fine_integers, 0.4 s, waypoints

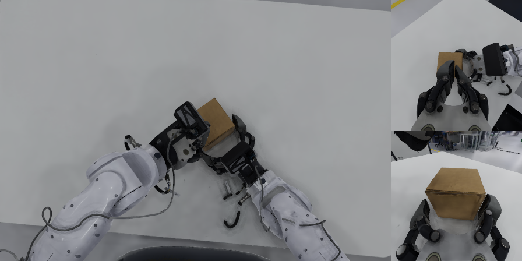R 403 -25 38, 72 69 -8, 69 -72 -1, 107. L 390 -7 142, 53 -65 -55, -77 -63 1, 3. Camera 214 1 1211, 16 1 -99, 7 -100 0
40309,-2475,3761,-18541,-7256,-17061,10737,39048,-718,14237,22157,-10423,11910,269

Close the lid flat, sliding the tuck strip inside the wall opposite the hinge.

36105,-6723,5716,-18499,-7237,-17169,10810,36035,3069,17258,22042,-10506,11812,4485
